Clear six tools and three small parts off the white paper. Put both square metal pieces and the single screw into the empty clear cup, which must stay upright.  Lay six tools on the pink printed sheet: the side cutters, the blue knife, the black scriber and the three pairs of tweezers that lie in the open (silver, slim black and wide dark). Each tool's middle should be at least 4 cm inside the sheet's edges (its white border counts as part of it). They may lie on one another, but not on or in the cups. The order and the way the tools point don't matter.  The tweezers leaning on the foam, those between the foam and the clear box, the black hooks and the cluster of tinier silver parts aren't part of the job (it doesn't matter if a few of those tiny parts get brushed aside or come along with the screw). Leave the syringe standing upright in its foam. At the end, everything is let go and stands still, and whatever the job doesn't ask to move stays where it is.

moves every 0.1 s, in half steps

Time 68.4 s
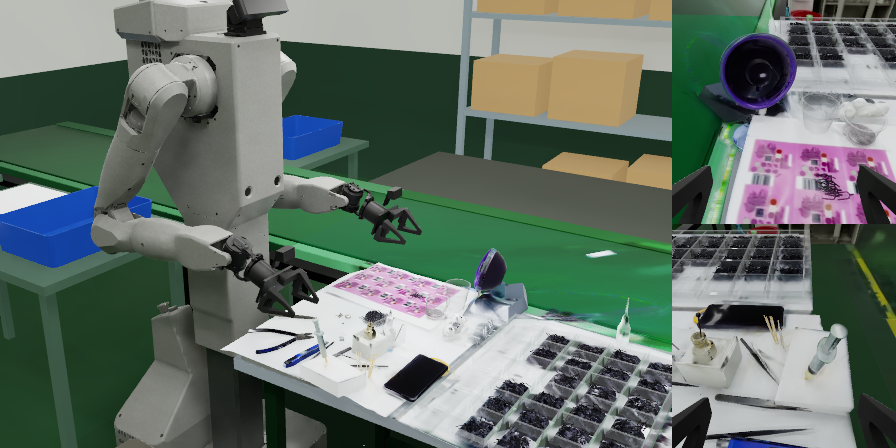C520 R483690626577539449445500417089e355677719 L553685725578535448444501417090e418678811

R500506507506496508460 L506498513
R501506512511492517460 L514494522
R499510517513484523468 L523492538
R504502517513478523489 L526490545
R503506519511476524500 L526488550
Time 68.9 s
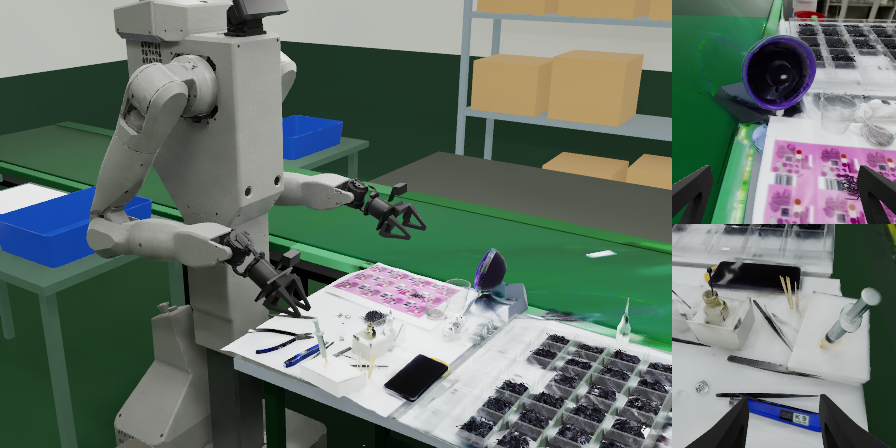C520 R482695630573557462453501411043e353678712 L557684733578535448444501417090e420677814

R503508519509476525500 L527488552
R503510527509474525500 L528488553
R502512525508472523500 L530490552
R499514524507472524500e417432217 L530492552
R496522527506468530500e424404173 L530492552
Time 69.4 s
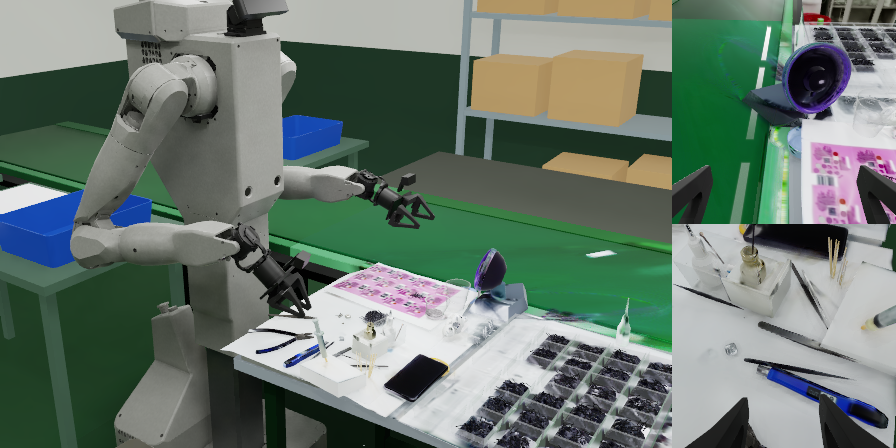C520 R483698637568570480469502405043e349677691 L565681747578534448444501417090e424676820

R491532533504462538500e444376138 L528492553
R486542540505454547500e472350112 L528492553
R477554544504448557500e500326096 L528492553
R466564542502444564500e529304089 L529492550
R457564529501450562500e534304122 L517494529
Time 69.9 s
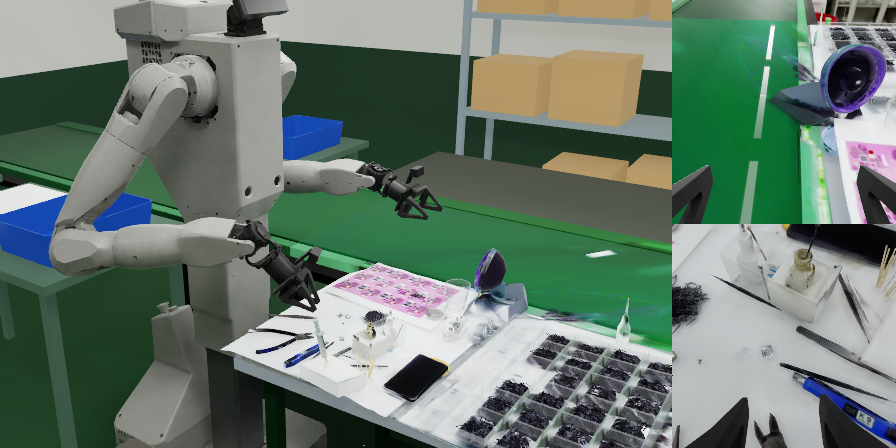C520 R489698645567574492484504401043e346671664 L572679761578535449445502417090e428675826

R444572521497446567500e558294132 L514494524
R432580509493446572500e575282144 L516494528
R425578495491452569500e582280172 L513498523
R417580481486452572500e599276191 L516496523
R413582467484452573500e613270208 L511496517
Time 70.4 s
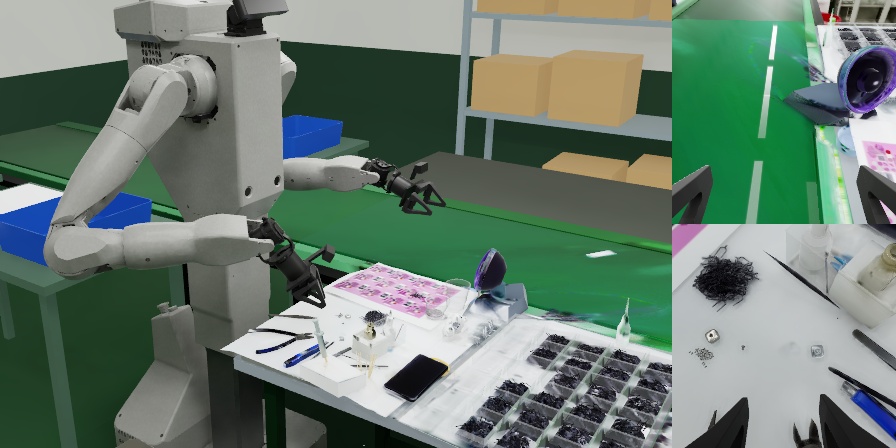C520 R493701656559580506503505400043e353662638 L575679767578535448444501417090e430674829

R409580457483456572500e616270230 L509496513
R405582448480458571500e621270249 L504496507
R403582437477458570500e625268263
R402582428476460569500e630268276 L499498496
R401576420476466564500e619274296 L499498496
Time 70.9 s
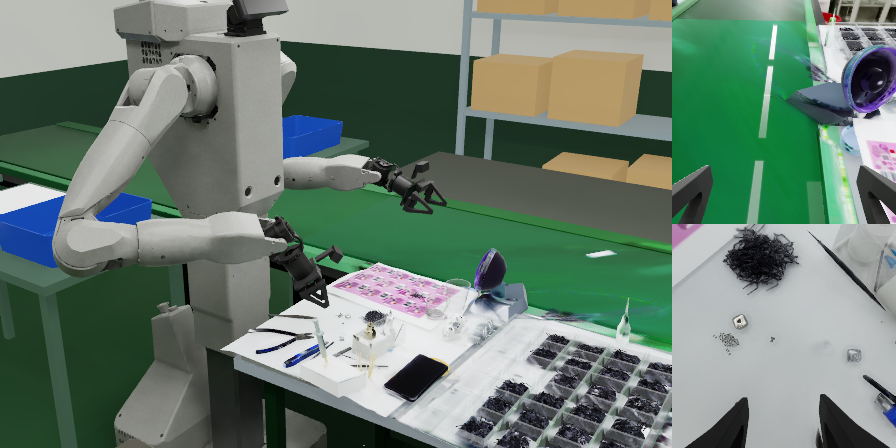C520 R493704662551585512516505401043e362654623 L575679769578535448444502417090e430674830

R401570410476472562500e608280313 L501498497
R401566402477478556500e597288327
R405560397477482552500e586296344
R407554393479488548500e578304357
R413546392480492542500e568316371
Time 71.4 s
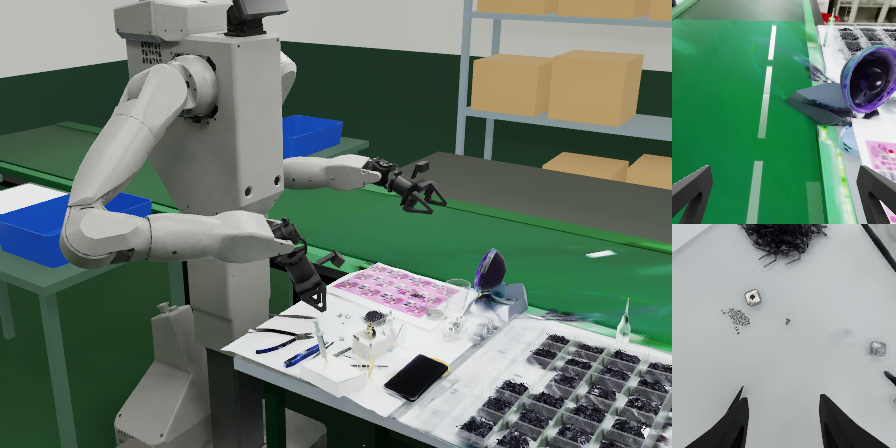C520 R490708664540590515526504404043e371644611 L575678768578535448444501417090e430674830

R419546393479494538500e560330388
R426546396482498534500e552346401
R433540400484500530500e544362415
R441534405483502526500e534380429
R451524412486504522500e526396442
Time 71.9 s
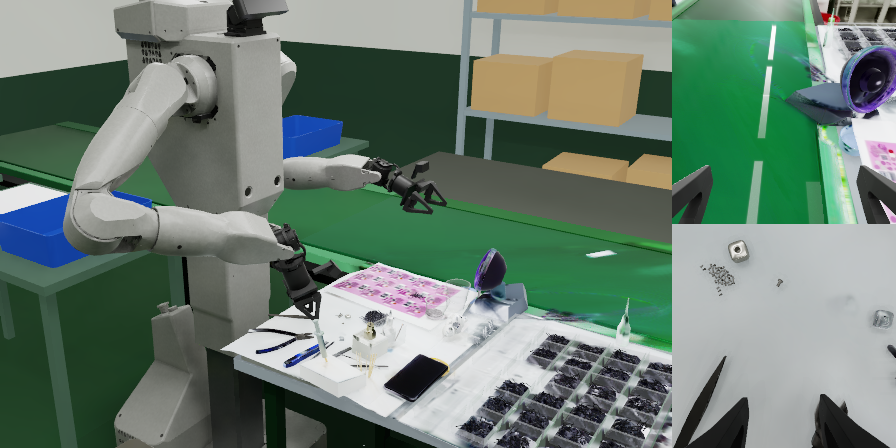C520 R485713660531594513530503405043e377633603 L575679768578535448444501417090e430674830

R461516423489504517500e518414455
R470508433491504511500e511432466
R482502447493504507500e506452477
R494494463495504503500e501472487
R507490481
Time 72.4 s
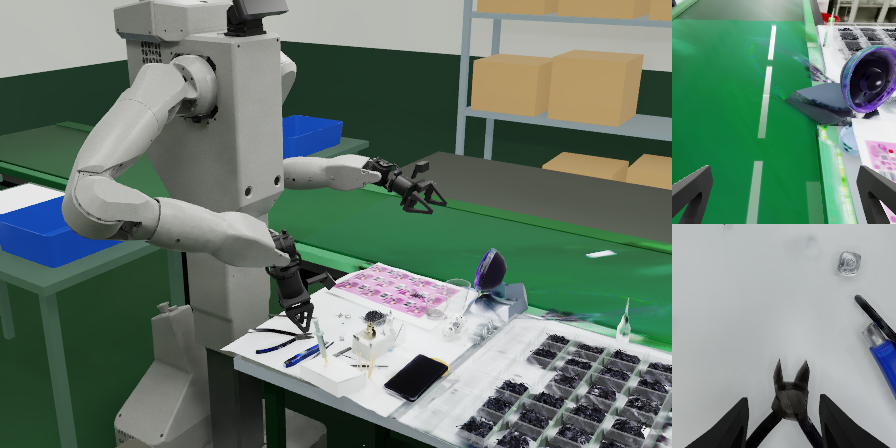C520 R481715651525597507528500404043e379624597 L575679768578535448444501417090e430674830

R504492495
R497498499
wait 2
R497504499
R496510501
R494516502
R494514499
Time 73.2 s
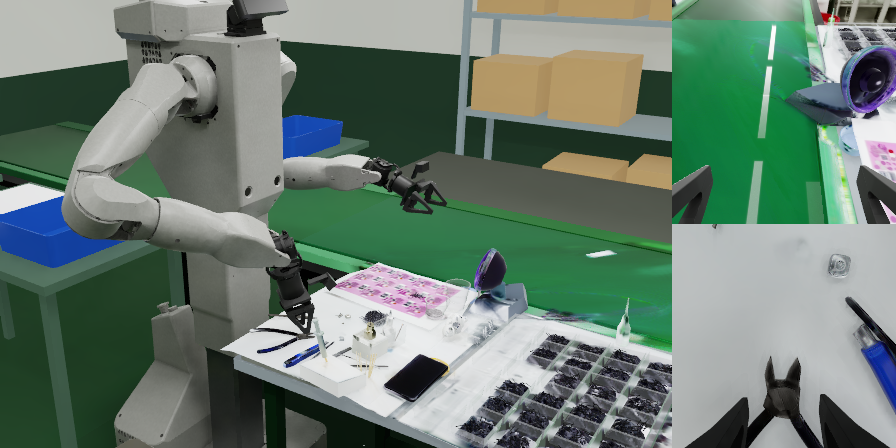C520 R481716650525597507527500404043e379624597 L575679768578535448444501417090e430674830

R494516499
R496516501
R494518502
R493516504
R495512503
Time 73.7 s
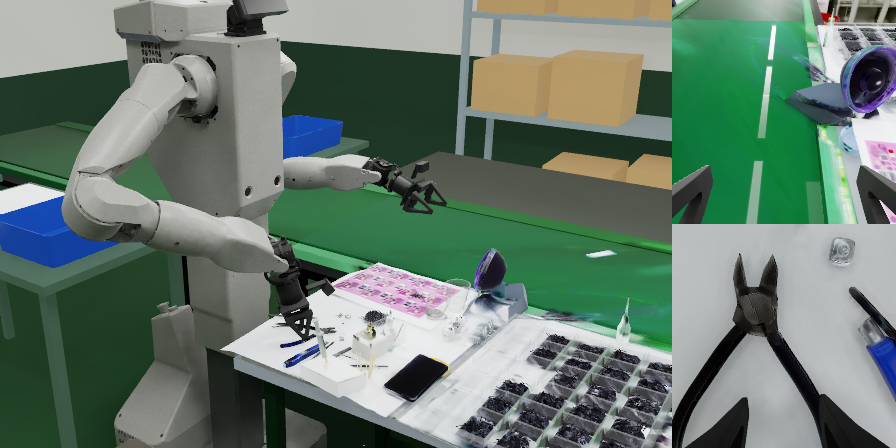C520 R480719649525597506527499404043e379624598 L575679768578535448444501417090e430674830

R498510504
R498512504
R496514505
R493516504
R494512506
